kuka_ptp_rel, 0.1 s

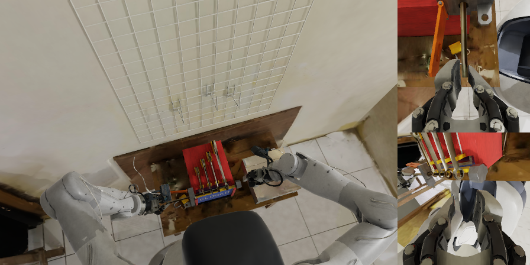R joints 7 -35 -41 -99 54 11 38, 381 -152 253, 2 59 -80, -5 -80 -60, 26. L joints -1 -52 75 -100 24 2 29, 301 186 173, 18 -68 -71, -97 -26 0, 9. Camera 54 43 1481, 41 1 -91, 0 -100 -1

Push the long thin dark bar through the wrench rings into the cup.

R: GRIP(25.0)
L: PTP_REL {A1 0.19, A2 -0.23, A3 -0.34, A4 -0.01, A5 -0.26, A6 0.13, A7 -0.30}
L: GRIP(2.1)
